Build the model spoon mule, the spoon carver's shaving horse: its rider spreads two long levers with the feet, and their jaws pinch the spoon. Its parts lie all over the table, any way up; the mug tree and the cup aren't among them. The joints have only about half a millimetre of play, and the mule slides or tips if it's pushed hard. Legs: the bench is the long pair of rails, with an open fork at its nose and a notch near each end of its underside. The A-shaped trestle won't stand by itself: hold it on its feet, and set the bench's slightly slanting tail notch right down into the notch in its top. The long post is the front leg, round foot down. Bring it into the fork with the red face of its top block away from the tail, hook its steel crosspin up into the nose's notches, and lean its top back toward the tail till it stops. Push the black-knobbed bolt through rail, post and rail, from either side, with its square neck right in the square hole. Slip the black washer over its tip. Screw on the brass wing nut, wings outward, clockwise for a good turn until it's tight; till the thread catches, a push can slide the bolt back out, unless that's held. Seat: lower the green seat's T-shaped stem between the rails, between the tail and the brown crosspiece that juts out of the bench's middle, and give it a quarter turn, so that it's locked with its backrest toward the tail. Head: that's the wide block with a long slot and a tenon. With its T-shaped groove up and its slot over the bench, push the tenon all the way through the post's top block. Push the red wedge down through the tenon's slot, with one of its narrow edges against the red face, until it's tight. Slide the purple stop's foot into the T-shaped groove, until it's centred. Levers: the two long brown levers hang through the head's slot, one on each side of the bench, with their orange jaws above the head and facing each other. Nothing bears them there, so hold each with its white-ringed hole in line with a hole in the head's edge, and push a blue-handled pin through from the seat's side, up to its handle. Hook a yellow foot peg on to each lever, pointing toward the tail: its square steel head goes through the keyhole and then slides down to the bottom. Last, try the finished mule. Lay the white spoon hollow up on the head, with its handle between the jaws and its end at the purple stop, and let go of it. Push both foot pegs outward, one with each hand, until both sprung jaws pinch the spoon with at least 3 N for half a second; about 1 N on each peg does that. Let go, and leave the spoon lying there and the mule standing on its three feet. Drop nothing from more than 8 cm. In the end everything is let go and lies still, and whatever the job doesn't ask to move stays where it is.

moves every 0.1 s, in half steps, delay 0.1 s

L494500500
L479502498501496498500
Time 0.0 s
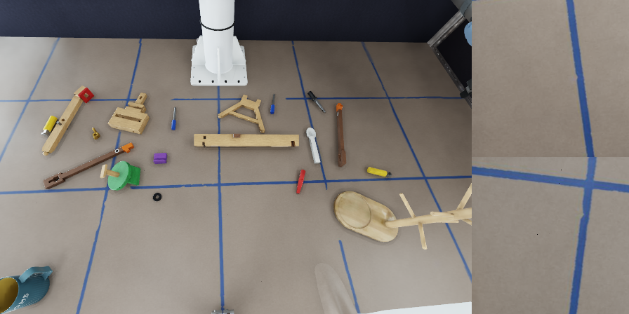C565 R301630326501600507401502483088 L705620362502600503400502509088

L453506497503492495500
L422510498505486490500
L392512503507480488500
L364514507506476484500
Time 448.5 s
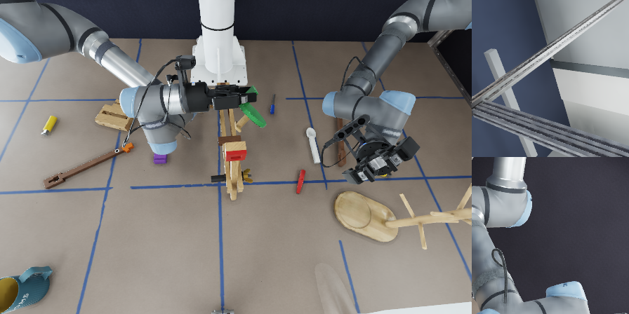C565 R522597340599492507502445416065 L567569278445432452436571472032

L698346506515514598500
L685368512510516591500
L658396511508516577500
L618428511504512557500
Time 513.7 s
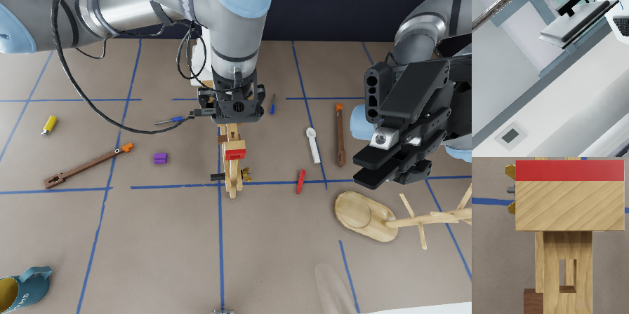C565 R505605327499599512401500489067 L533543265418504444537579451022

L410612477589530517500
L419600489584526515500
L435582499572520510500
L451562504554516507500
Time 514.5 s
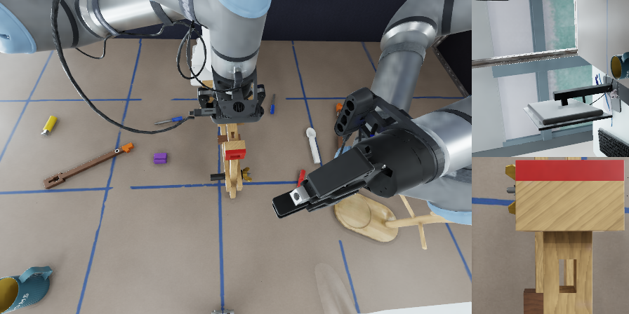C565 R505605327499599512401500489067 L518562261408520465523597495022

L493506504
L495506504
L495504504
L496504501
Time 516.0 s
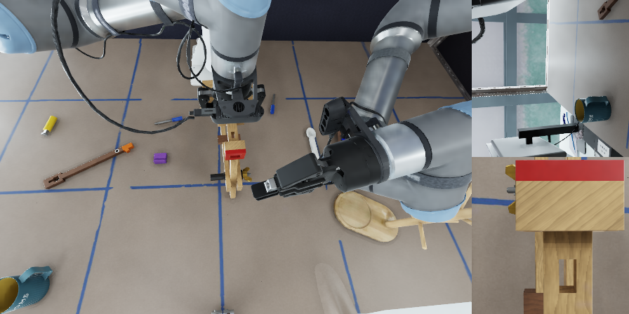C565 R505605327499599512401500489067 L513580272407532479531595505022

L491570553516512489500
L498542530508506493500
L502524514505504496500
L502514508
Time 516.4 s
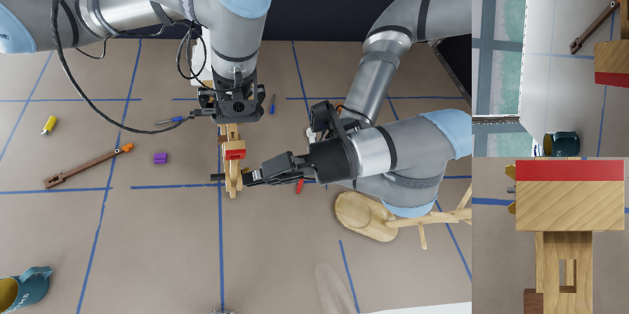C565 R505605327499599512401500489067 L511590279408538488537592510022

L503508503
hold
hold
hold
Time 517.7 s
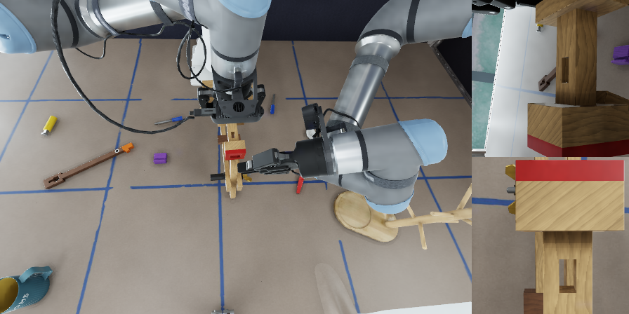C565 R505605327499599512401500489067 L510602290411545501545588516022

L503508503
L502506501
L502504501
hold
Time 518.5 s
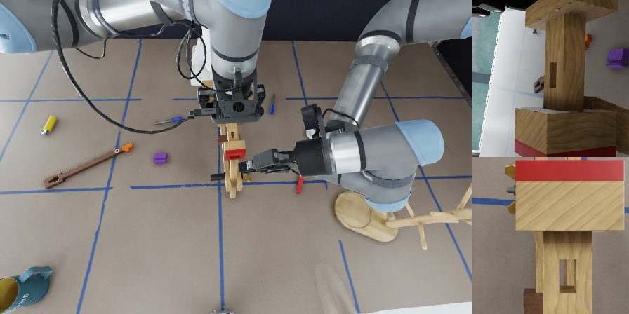C565 R505605327499599512401500489067 L511604291411546501545588517022

L496498501500500500512
L495500504500500500512
L495500506500500500512
L494502508500500500512
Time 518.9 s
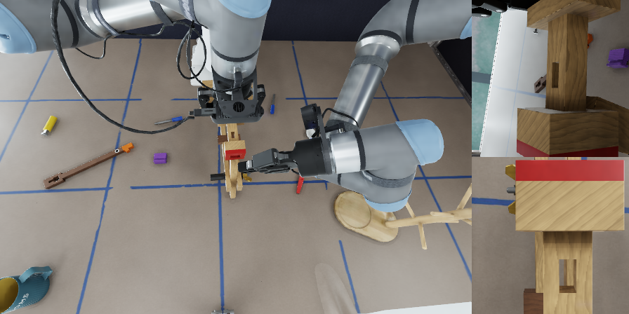C565 R505605327499599512401500489067 L511604291411546501545588517025

L494502508500502500507
L494502508
L496502507
L494502508
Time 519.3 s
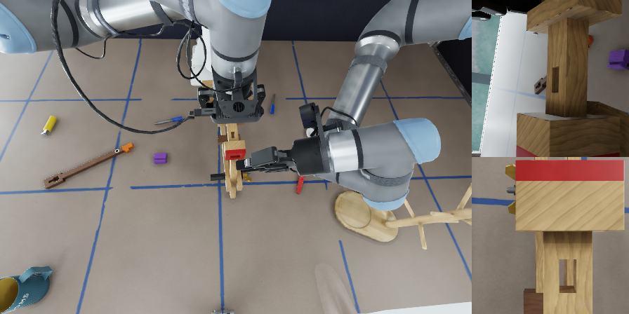C565 R505605327499599512401500489067 L510604292411546501545588517034

L494500508
L494502508
L496502507
L495502506
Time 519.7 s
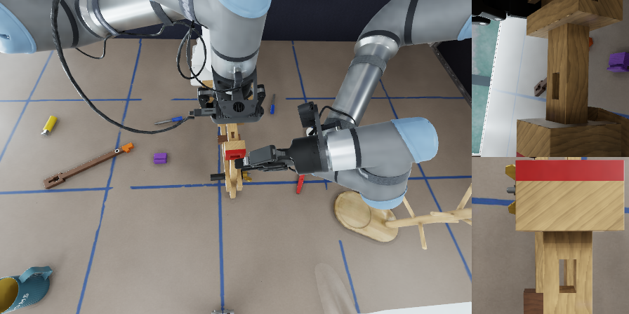C565 R505605327499599512401500489067 L509604293411546502545588516034

L495502506
L495502506
L496502507
L496502507
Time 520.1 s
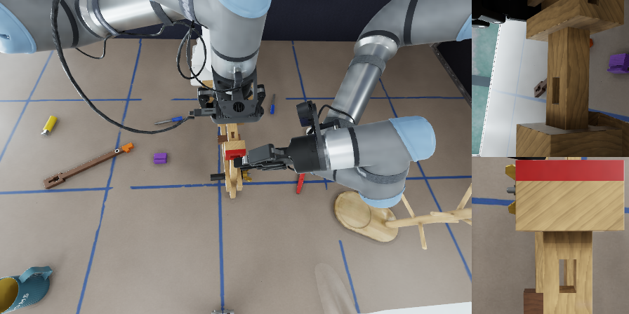C565 R505605327499599512401500489067 L509604293411546502545588516034

L496502507
L493502506
L493502506
L495502506
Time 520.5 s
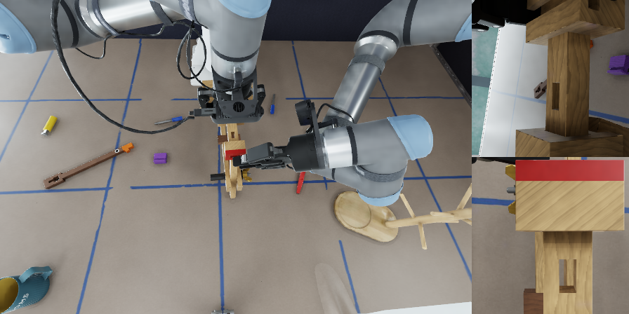C565 R505605327499599512401500489067 L508604294411546502545588516034

L497502503
hold
hold
hold
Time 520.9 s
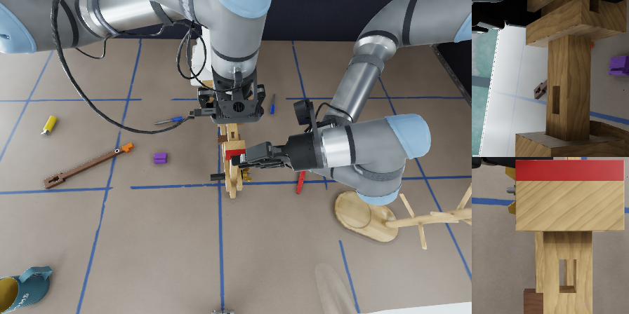C565 R505605327499599512401500489067 L508604295411546502545588516034

R501500498502500501490
R503498495505500503490
R503498491
R504498484
R502498485
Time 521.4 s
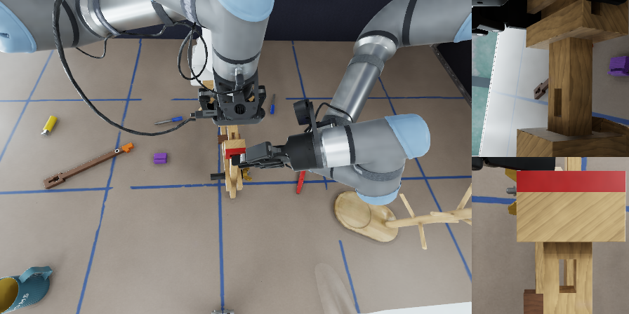C565 R505605326498599513401500489067 L508604295411546502545588516034

R502500485
R502500485
R501500483
R502500485
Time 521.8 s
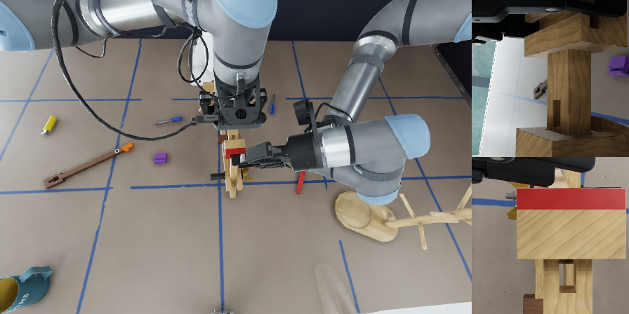C565 R505605325498599514401499489067 L508605295411546502545588516034

R502500485
R502500487
R502500487
R501500489
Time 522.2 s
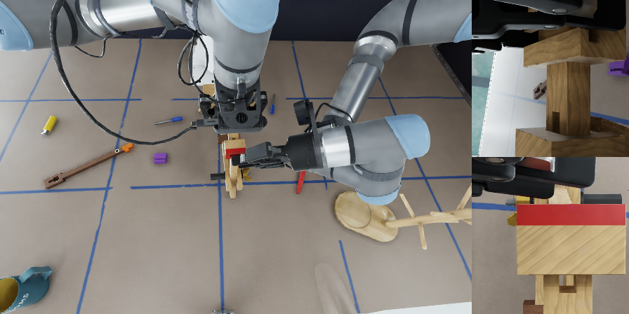C565 R506605323498599514401499489067 L508605295411546502545588516034

R501500489
R502500491
R502500491
R502500491
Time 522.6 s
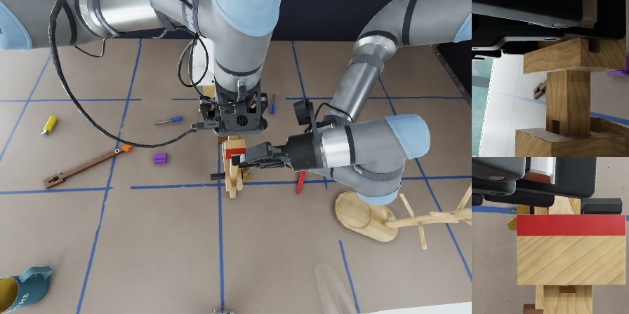C565 R506605322498599514401499489067 L508605295411546502545588516034

R502500491
R502500491
R500500492
R500500492
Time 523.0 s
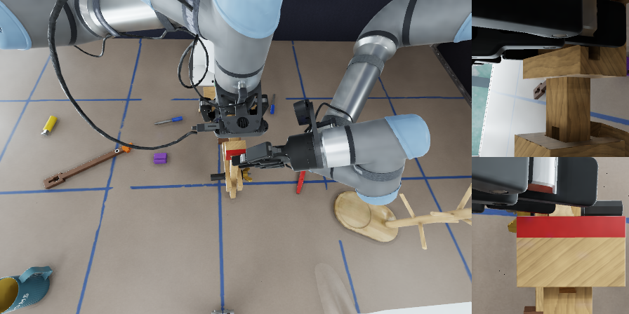C565 R506605321498599514401499489067 L508605295411546502545588516034

R499502490
R499502490
R499502490
R500502492
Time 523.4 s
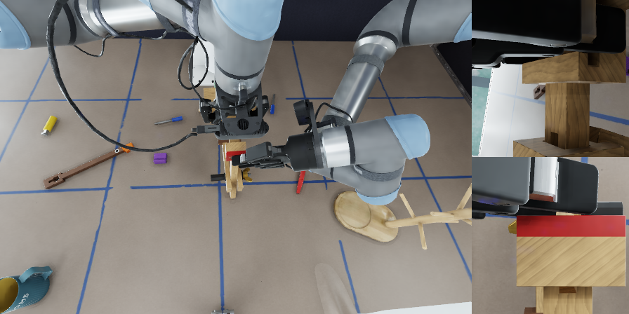C565 R506605320498599514401500489067 L508605295411546502545588516034

R498502492
R498502494
R498502494
R498502494
R496502495
R496502495
R496502495
R496502495
R496502495
R496502495
R496502495
R496502495
R500500492502500499490
R501498489504498501490
R501500483
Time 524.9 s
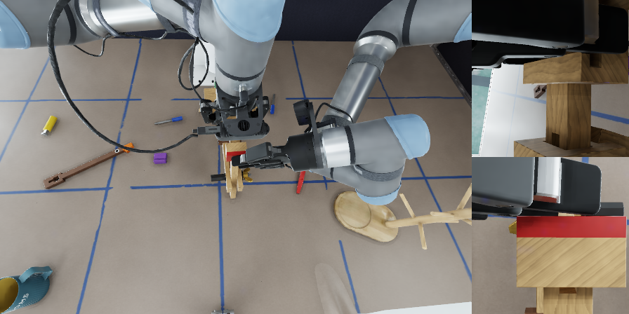C565 R506605320498599515401500489067 L508605294411546502545588517034

R500500479
R500500479
R501500481
R501500483
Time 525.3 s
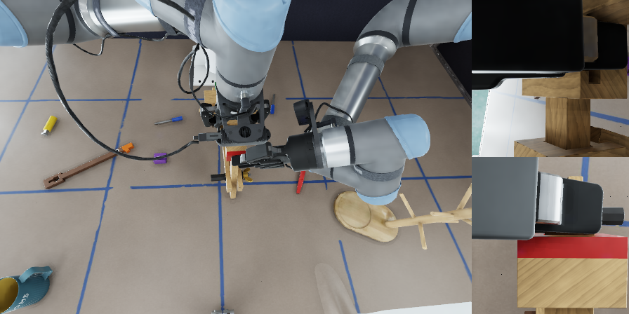C565 R506605318497599517401499489067 L508604295411546502545588516034

R501500483
R502500485
R502500485
R502500487
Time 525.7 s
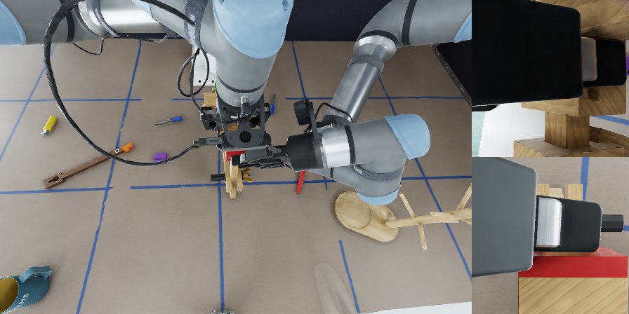C565 R507606316497599517401499489067 L508605295411546502545588516034

R502500487
R503500489
R501500489
R502500491
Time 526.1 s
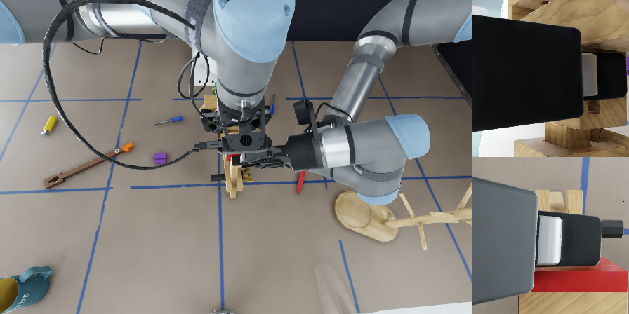C565 R507606315497599517401499489067 L508604295411546502545588516034

R502500491
R502500491
R502500491
R501500489
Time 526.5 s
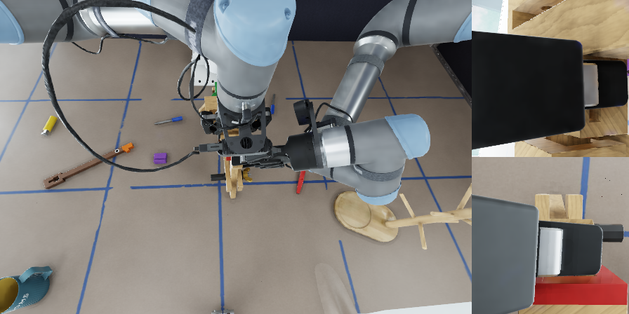C565 R507606314497599517401499489067 L508604295411546502545588516034

R501500489
R500498492
R500498492
R502498493
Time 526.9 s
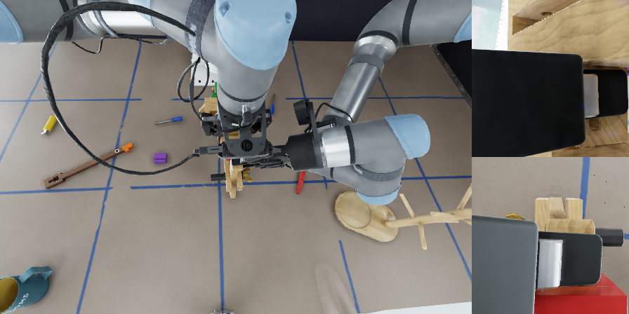C565 R507606313497599517401499489067 L508604295411546502545588516034

R502500491
R502500491
R502500493
R501498496
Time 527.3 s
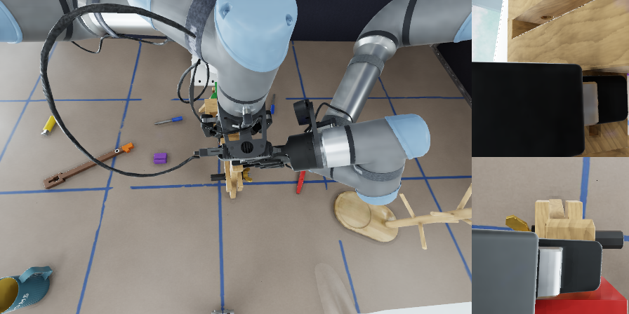C565 R507606312497599517401499489067 L508604295411546502545588516034

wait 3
R501500496
R500500494
R501500496
R501500496
R499500498
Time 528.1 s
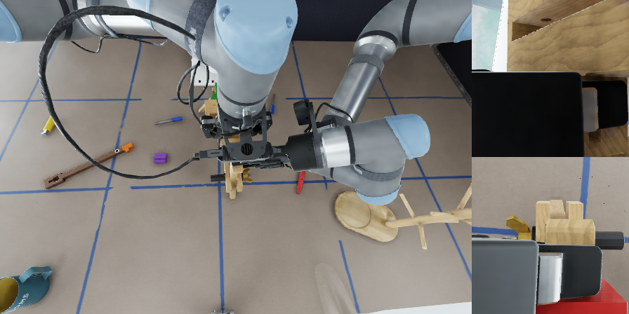C565 R507606311497599517401499489067 L508604295411546502545588516034

R500500500
R501500502 L506498500
R501500502 L512494498
L522490496
R498500501 L529486493
L537484491
L543484491
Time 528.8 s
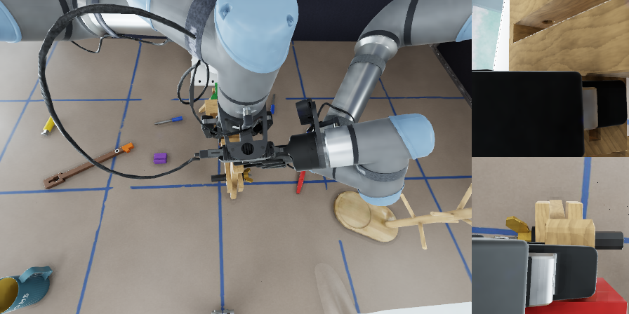C565 R507606311498599517401500488067 L509603294411546502545588516034

L545484491
L548484492
L544482493
L540484494
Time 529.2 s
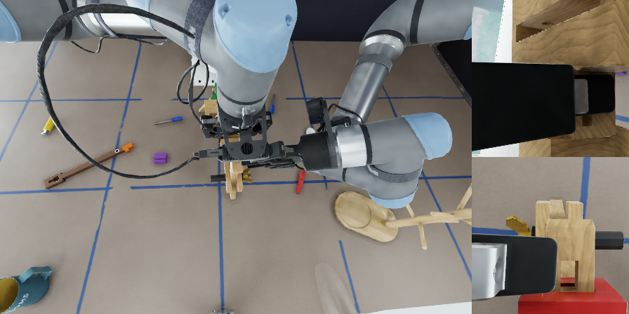C565 R507606311498599516401499489067 L513601294411546502545588516034

L536486494
L532488495
R502500501500500500514 L525492495
R502500501500500500511 L518494497
